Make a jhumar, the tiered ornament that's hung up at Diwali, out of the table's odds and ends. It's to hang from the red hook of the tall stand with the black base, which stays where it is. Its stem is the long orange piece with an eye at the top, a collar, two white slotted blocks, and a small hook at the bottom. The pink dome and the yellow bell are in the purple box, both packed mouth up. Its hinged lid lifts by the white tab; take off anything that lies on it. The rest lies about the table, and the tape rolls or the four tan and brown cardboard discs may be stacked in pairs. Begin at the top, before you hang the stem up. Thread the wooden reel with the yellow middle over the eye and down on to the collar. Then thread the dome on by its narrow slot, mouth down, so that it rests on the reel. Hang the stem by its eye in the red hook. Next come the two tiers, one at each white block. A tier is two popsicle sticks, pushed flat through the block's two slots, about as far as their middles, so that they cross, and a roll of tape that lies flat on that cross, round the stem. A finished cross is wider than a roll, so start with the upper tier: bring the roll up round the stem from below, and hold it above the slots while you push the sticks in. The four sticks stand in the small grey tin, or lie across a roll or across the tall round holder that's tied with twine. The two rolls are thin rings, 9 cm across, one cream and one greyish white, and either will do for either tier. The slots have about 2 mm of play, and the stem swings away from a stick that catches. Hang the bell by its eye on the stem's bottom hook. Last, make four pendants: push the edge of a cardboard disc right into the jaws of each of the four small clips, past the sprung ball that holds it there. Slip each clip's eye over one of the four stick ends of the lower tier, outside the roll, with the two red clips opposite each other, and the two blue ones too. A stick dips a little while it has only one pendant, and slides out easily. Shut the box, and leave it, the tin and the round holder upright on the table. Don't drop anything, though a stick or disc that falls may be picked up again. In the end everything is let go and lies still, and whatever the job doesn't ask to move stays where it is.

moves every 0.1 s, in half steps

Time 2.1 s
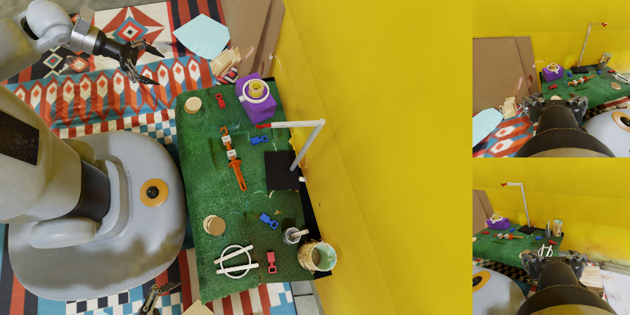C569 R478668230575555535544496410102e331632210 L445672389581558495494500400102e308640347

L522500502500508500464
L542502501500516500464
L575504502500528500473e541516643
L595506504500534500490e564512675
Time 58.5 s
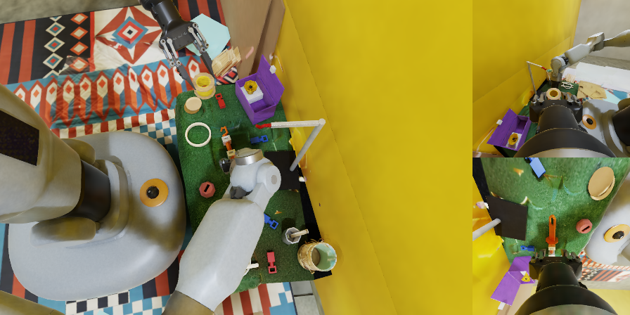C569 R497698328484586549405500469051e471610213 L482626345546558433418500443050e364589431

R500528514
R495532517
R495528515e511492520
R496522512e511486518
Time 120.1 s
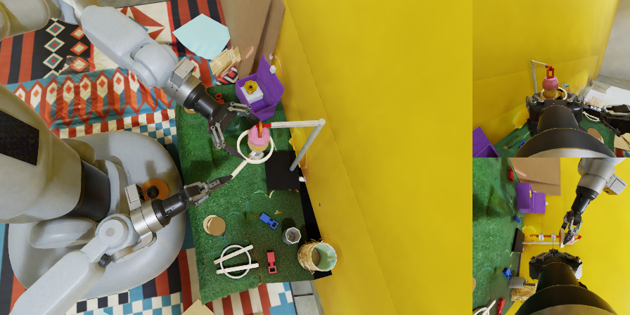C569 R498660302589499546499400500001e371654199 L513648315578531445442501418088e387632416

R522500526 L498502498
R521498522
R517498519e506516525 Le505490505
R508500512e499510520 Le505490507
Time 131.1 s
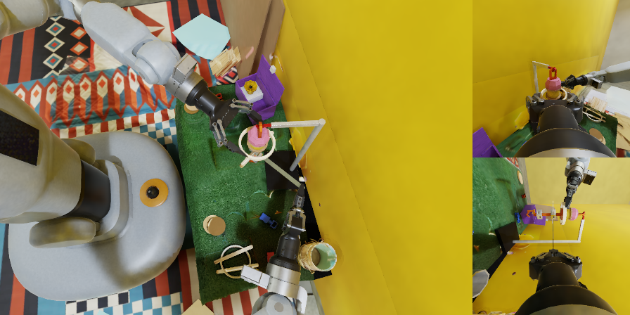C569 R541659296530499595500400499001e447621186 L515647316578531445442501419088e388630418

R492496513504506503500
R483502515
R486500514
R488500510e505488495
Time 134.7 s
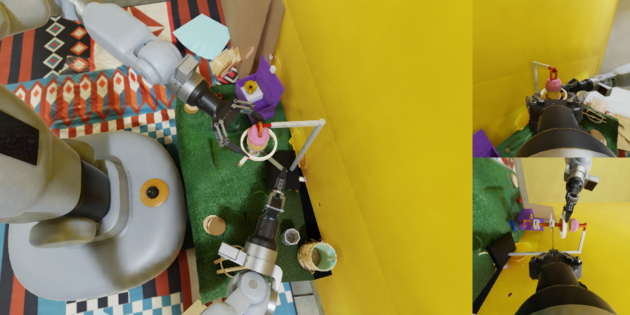C569 R530658307532498595502400498001e446616183 L516647316578531445442501418088e388630417

R474498522
R477500518
R486500512
R488500510
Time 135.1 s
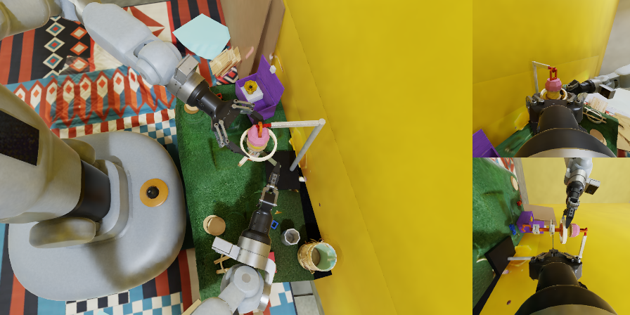C569 R526658310532498595502400498001e446616182 L515647316578531445442501419088e389631417

R488500510
R486500512
R488500510
R488500510
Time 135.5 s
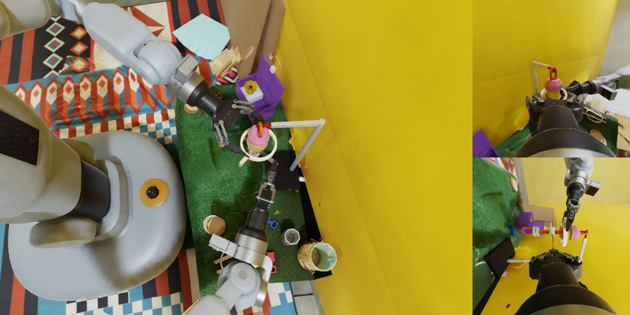C569 R525658312532498595502400498001e446616182 L515647316578531445442501419088e389630417

R488500510 Le503490505
R493500507 Le503490505
R495500503
hold
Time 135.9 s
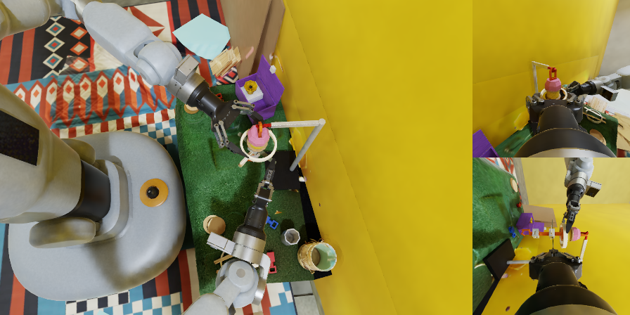C569 R524658312532498595502400498001e446617182 L515647316578531445442501419088e389630417

hold
R498500502500498500514
R498500502500498500510
R500502500500500500506
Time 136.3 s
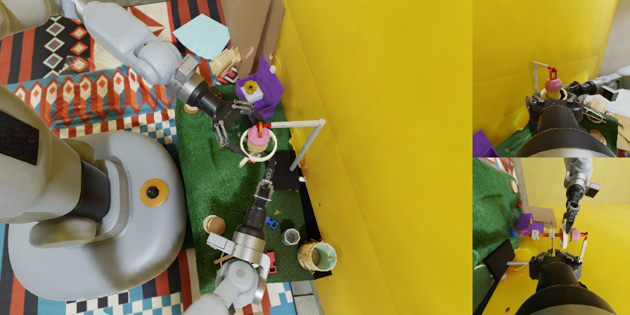C569 R523658312531498595502400498011e445617182 L515647316578531445442501419088e389630418

hold
hold
hold
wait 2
R495500483
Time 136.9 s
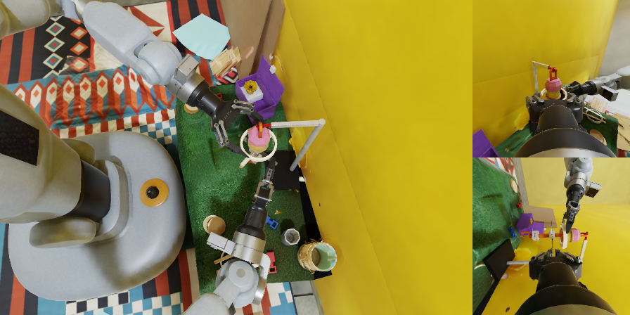C569 R523658312531498595502400497011e445616182 L515647316578531445442501419088e389629418

R489500468
R489502460 L498508500
R487504467 L498516500
R488504474 L498522500
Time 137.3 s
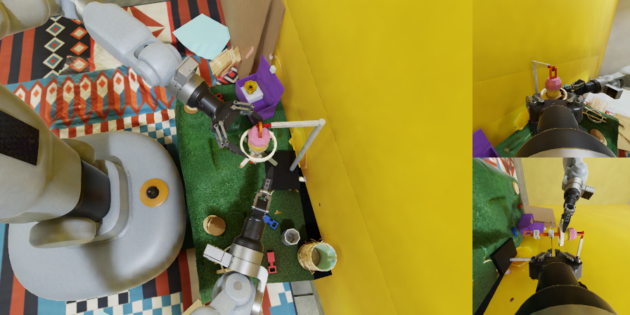C569 R522657305532498595501400497011e442614179 L515649316578530445442501418088e389630418

R492504487 L498514500
R495502495 L498512498
R496500499 L498514498
L498518498
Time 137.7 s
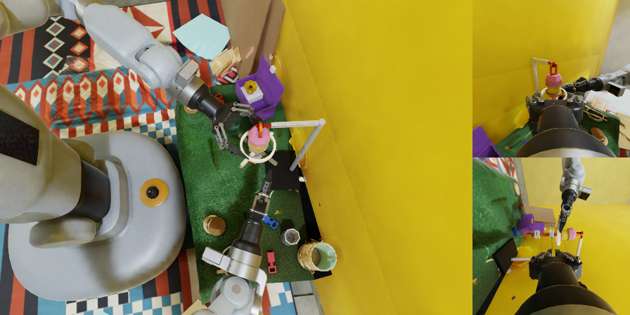C569 R521658304532498595502400497011e442614178 L515651316578531445442501418088e388630417

L498514498
L499512496
L499512496
L499514496
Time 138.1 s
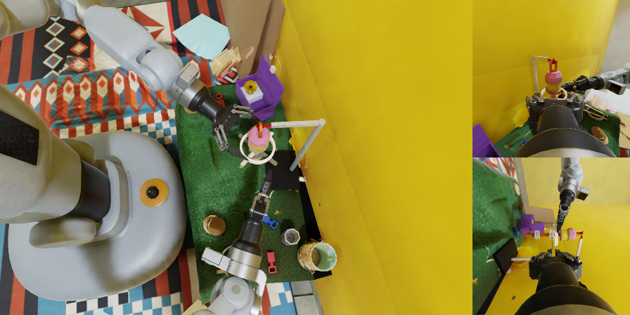C569 R521658304532498595502400498011e442614178 L515653316578531445442501418088e388631417

L498512498
L498506498
hold
hold
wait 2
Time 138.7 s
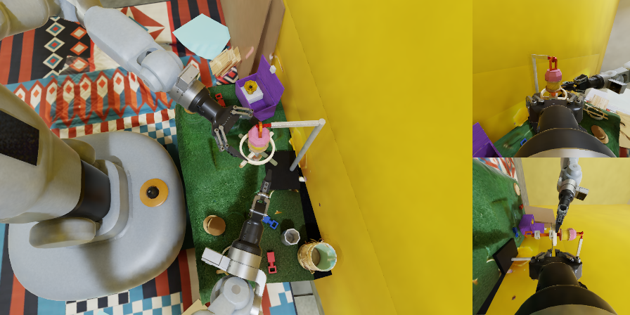C569 R521658304531498595502400498011e442614178 L515654316578531445442501418088e388631417

R500500500500500500514 L500502498500500500515
R500500500500500500514 L500500498500500500515
R500500500500500500510 L500500500500500500512
L500500500500500500505
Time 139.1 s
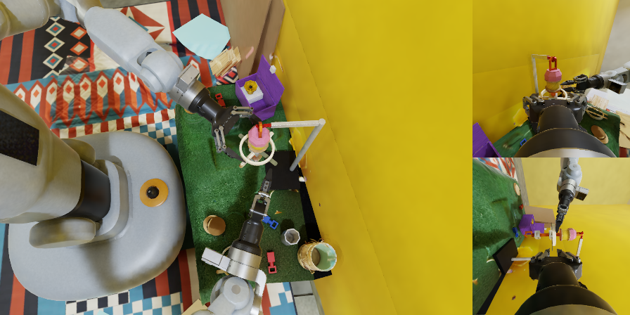C569 R521658304531498595502400498024e441614177 L515655316578531445442501418099e388631417

hold
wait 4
R494508489502508511500 L491496505
R488518478507518521500 L482494511
R474534463510528536500 L470488521
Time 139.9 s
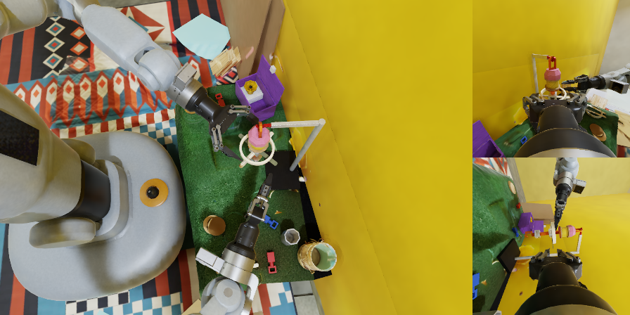C569 R520659300541498591512401493024e438613175 L513654317578531445442501418099e385629418

R463544453512536547500 L463482528
R456548450512538551500 L459480530
R453546454513538553500 L459480528
R455542454514538551500 L466484521
